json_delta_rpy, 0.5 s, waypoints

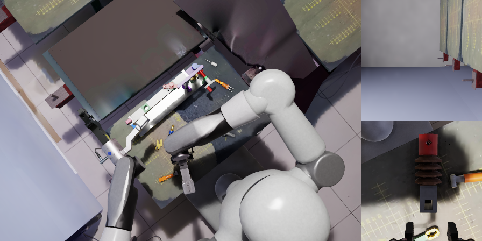R 272 101 59, -23 11 -97, 44 90 0, 38. L 623 252 282, 100 1 -3, -3 -2 -100, 19. Camera 329 67 1302, 6 -5 -100, -63 -77 0

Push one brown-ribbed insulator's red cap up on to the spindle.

{"right": {"position": {"x": -16.5, "y": 7.1, "z": -67.7}, "rotation": {"roll": 0.7, "pitch": 0.1, "yaw": 0.0}, "grip": 0.56}, "left": {"position": {"x": 0.1, "y": 0.2, "z": -0.2}, "rotation": {"roll": 0.0, "pitch": 0.2, "yaw": 0.0}, "grip": 0.26}}
